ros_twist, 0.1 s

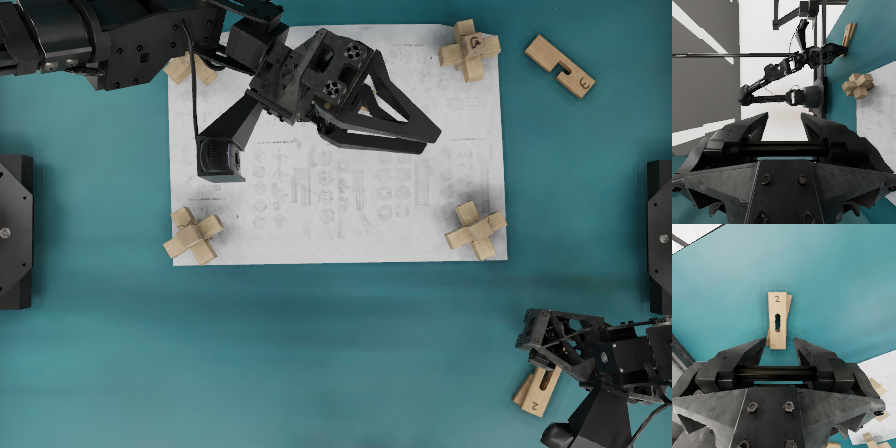R -146 -261 26, -24 10 -96, 40 92 -1, 47. L 82 -59 233, -50 -87 0, 0 0 -100, 56. Camera -4 6 698, 2 0 -100, 1 -100 0

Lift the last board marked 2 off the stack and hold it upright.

right_twist: {linear: {x: 0.000, y: 0.000, z: 0.000}, angular: {x: 0.00, y: 0.00, z: 0.00}}
right_gripper: {position: 0.048}
left_twist: {linear: {x: 0.000, y: 0.000, z: 0.000}, angular: {x: 0.00, y: 0.00, z: 0.00}}
left_gripper: {position: 0.057}
